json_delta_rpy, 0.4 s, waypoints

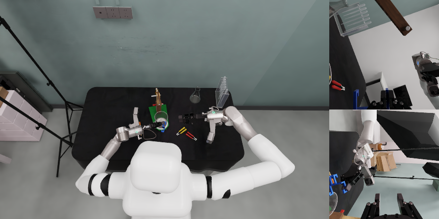R 356 -111 354, -1 99 -17, 0 17 99, 33. L 408 -14 203, 30 -95 9, -29 0 96, 5. Camera -128 -15 1243, 52 0 -85, 2 -100 2

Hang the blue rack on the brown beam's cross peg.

{"right": {"position": {"x": 0.0, "y": 0.1, "z": -0.2}, "grip": 0.48}, "left": {"position": {"x": 6.0, "y": 12.8, "z": 12.7}, "rotation": {"roll": -12.7, "pitch": 10.7, "yaw": -1.4}, "grip": 0.00}}
